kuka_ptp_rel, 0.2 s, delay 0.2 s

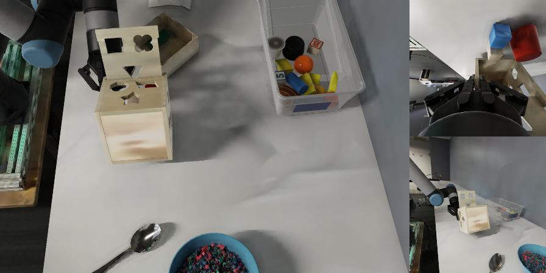R joints -187 -90 144 -157 -147 -106, 349 -117 88, 3 -85 -53, 100 3 1, 10. Camera 542 -604 841, 2 45 -89, 100 -6 -1

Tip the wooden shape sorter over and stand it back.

PTP_REL {A1 -0.61, A2 0.35, A3 -0.11, A4 -0.55, A5 -0.03, A6 -0.54}
GRIP(0.0)
